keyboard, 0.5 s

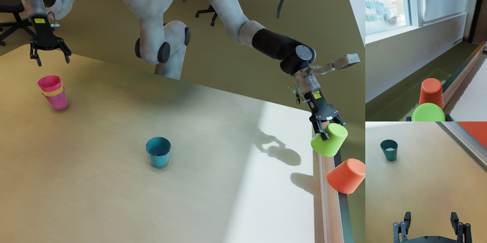R -377 365 601, 38 61 -70, -79 -18 -58, 69. L 470 461 426, 32 42 -85, -93 0 -36, 61. Camera 619, 4 72 70, 100 -5 0

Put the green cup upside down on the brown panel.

R> d8 f27 w40 i10 q11 j14 L> x10
